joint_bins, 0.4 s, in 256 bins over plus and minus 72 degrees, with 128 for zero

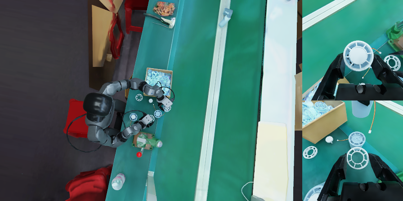R joints -37 -8 24 -25 21 81 7, 290 39 71, 48 58 -66, 77 -64 0, 51. L joints -59 41 -15 0 -13 83 -42, 384 129 122, 52 -40 -75, -59 -80 2, 53. Camera 322 -117 1432, -4 20 -98, 98 20 0

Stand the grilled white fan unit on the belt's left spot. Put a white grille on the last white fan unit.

128 128 128 128 128 127 128 135 117 104 139 184 141 97 150 135
